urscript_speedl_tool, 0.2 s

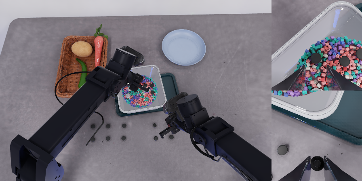R 129 703 201, -26 87 41, 84 0 54, 15. L -11 667 345, 30 83 47, 84 0 -54, 24. Camera 774, 0 92 40, 100 0 0

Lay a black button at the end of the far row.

speedl(in_tool([-0.123, -0.006, 0.088, -0.05, 0.01, 0.05]), a=5) # right
rq_move(255) # right
speedl(in_tool([0.035, 0.006, 0.066, 0.09, -0.01, -0.12]), a=5) # left
rq_move(188) # left
